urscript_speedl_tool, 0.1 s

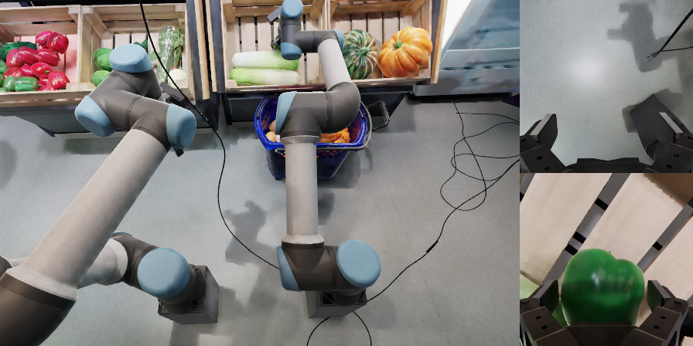R 99 763 1195, -3 81 58, 79 -34 51, 79. L -270 652 520, 0 100 0, 79 0 -62, 85. Camera 1271, -1 84 54, 100 1 0

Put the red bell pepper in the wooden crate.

speedl(in_tool([-0.003, 0.000, -0.100, 0.00, 0.00, 0.00]), a=5) # right
rq_move(19) # right
speedl(in_tool([0.000, 0.000, 0.000, 0.00, 0.00, 0.00]), a=5) # left
rq_move(0) # left
